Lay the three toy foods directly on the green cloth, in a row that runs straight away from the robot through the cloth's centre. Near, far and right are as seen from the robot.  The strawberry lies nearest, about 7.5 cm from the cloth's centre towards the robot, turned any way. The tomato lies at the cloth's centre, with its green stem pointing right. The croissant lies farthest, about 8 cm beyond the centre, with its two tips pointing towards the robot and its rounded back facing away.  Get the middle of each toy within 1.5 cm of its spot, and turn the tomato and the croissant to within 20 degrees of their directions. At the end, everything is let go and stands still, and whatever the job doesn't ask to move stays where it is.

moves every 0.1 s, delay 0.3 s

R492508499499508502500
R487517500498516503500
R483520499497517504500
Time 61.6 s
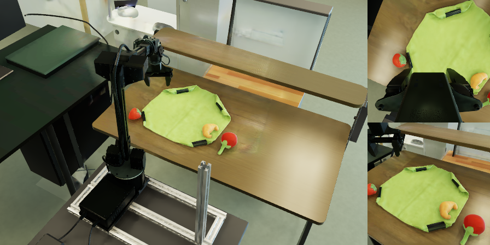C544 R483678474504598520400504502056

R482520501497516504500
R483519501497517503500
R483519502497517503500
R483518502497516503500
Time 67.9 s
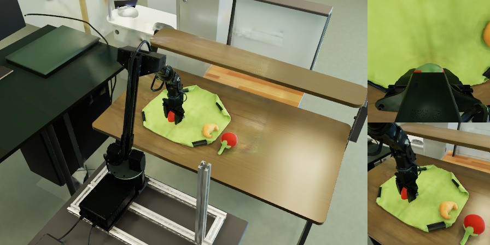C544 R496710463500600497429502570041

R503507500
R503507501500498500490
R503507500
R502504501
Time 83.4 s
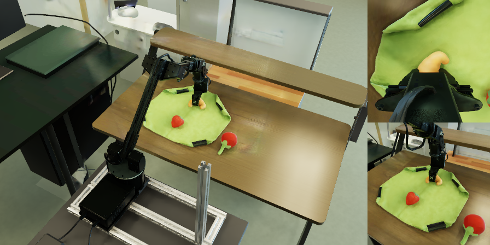C544 R516714490499600499520501598031

R500503500
R499502500
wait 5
R500485501500501500490
R501468504500502500490
R503467511500507500490
R504468520502512499490
R504485520502511499490
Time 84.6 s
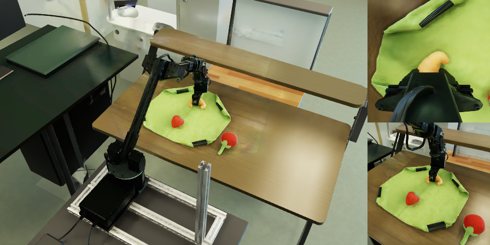C544 R516714490498600498520502598031

R501502515500509499490
R499511510498507500490
R498504508499504501490
R498500505500503500490
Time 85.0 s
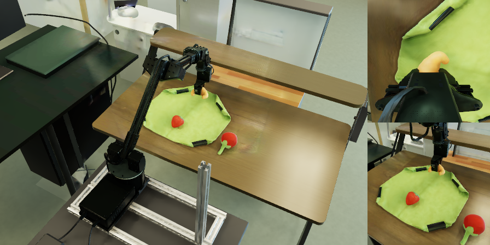C544 R518706495499600501536500593031

R499501502
R498501502501502500490
R498502501
R499501502501502500490
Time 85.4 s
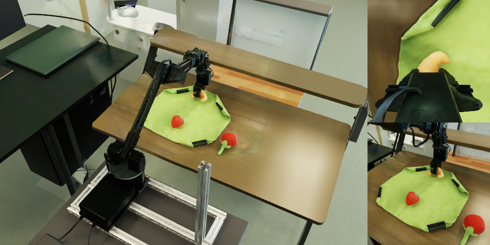C544 R518711497498600499541502591031

R499500503
R499500503500502499490
R499498502
R499498502
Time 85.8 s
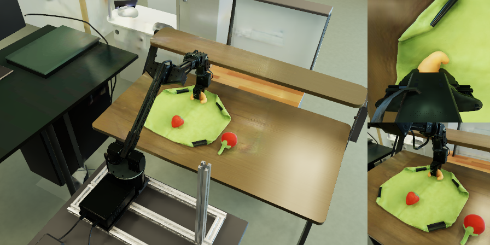C544 R518713497498600499543502590031

R499497502
R498497501
R498497501
R498497502
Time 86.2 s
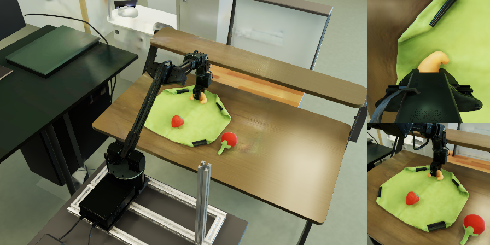C544 R518714498498600499544502590031

R498497502
R498498501
hold
hold
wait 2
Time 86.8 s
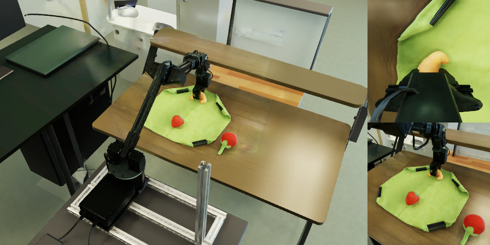C544 R518714498498600499545502589031

hold
R500500499500500500526
R501500499501500500526
R501499500501500500521
hold
R501498501
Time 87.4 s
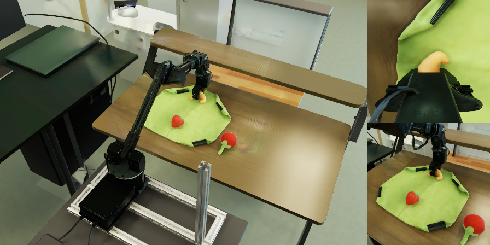C544 R517714498498600499545502590043

R501498500
hold
R502481496500498500500
R503464493500496500500
R508463483501489500500
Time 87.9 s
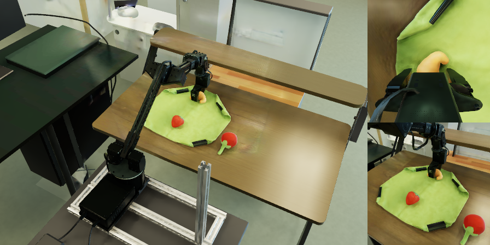C544 R517714498498600499544502590056

R511473474501484500500
R512484468500483500500
R518486466501483499500
R518487466501484499500
